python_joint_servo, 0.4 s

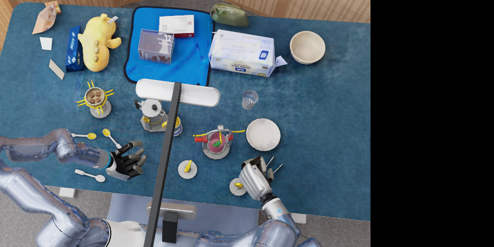R joints -28 -92 43 -104 9 -33 130, 283 -253 102, 53 -32 -79, 52 85 0, 41, tips -17 95 123, -32 132 138, -27 82 75, -44 82 67, -61 88 57. L joints -42 -59 -24 -116 90 -21 189, 303 132 110, 92 -33 -22, -25 -4 -97, 27, tips 32 94 114, 58 123 134, 54 83 87, 90 89 99, 80 91 59. Camera -82 -48 1505, 32 3 -95, 11 -99 0
right.servo_j([-0.495, -1.600, 0.742, -1.807, 0.162, -0.573, 2.262])
right.gripper.move(0.041)
right.move_thumb(-0.017, 0.095, 0.123)
right.move_index(-0.032, 0.132, 0.138)
right.move_middle(-0.027, 0.082, 0.075)
right.move_ring(-0.044, 0.082, 0.067)
right.move_little(-0.061, 0.088, 0.057)
left.servo_j([-0.732, -1.033, -0.427, -2.027, 1.576, -0.374, 3.291])
left.gripper.move(0.027)
left.move_thumb(0.032, 0.094, 0.114)
left.move_index(0.058, 0.123, 0.134)
left.move_middle(0.054, 0.083, 0.087)
left.move_ring(0.090, 0.089, 0.099)
left.move_little(0.080, 0.091, 0.059)

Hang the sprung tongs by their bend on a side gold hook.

right.servo_j([-0.500, -1.654, 0.741, -1.730, 0.210, -0.558, 2.297])
right.gripper.move(0.047)
right.move_thumb(-0.017, 0.096, 0.122)
left.servo_j([-0.638, -1.000, -0.469, -1.988, 1.385, -0.398, 3.540])
left.gripper.move(0.034)
left.move_thumb(0.031, 0.094, 0.113)
